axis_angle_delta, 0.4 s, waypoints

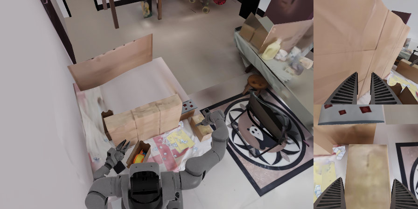R 592 -509 140, 33 10 -94, 29 -96 0, 120. L 419 168 241, 82 -51 -25, -45 -86 24, 33. Camera -174 -43 1602, 57 -3 -82, -7 -100 -1

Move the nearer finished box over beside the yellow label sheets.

right position: 0.5 0.1 -1.5; rotation: -0.15 -0.31 0.94 0.1; gripper: 12.0
left position: 0.0 0.0 0.0; gripper: 3.5
